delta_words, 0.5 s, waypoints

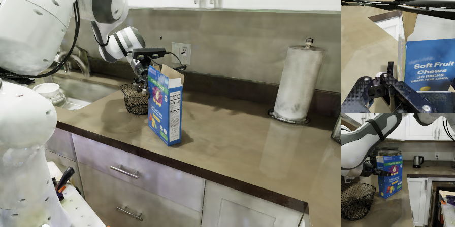R -40 309 772, 41 35 -84, -90 -3 -44, 75. Camera 452, 1 45 89, 100 -1 0

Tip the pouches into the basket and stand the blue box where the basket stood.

R left 1 near 2 tipaway 0 close 27
